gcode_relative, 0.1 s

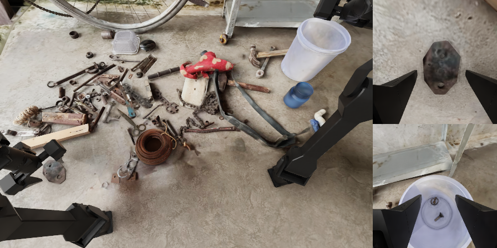R 437 -617 259, 58 -42 -70, -57 -82 1, 56. L 211 474 22, -2 -1 -100, 58 -82 0, 81. Camera -11 38 653, 41 -11 -91, -24 -97 0

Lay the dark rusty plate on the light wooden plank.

T1 G91 G1 X0.0 Y0.0 Z0.0 A0.0 B0.0 C0.0 S56.2
T2 G91 G1 X0.5 Y0.5 Z-1.7 A0.0 B0.0 C0.0 S82.0
